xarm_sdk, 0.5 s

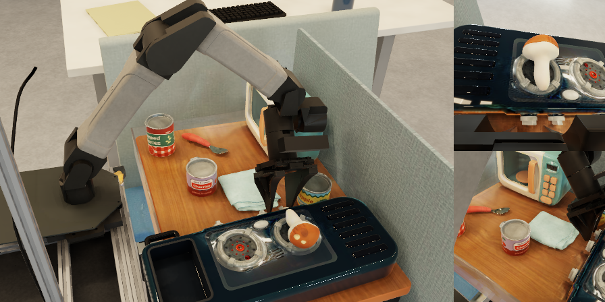R 378 -121 26, -12 -70 -70, -99 1 16, 42. Camera 52 -715 692, 26 74 -62, 95 -33 1
arm.set_servo_cartesian([378.2, -121.1, 26.2, 166.7, -44.1, -81.2])
arm.set_gripper_position(486)

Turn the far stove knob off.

arm.set_servo_cartesian([378.8, -118.1, 29.9, 167.7, -44.0, -81.9])
arm.set_gripper_position(482)
